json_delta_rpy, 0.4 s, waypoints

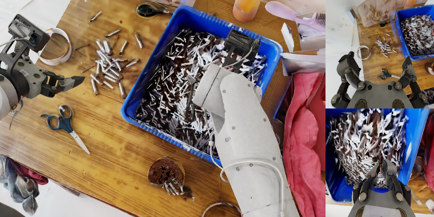R 584 -104 68, 40 4 -91, 0 -100 -4, 6. L 456 230 175, 81 -14 -57, -18 -98 -1, 121. Camera 208 -123 1008, 28 13 -95, 43 -90 0

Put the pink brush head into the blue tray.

{"right": {"position": {"x": -0.7, "y": 0.2, "z": -0.5}, "rotation": {"roll": 0.4, "pitch": 0.0, "yaw": -0.5}, "grip": 0.14}}
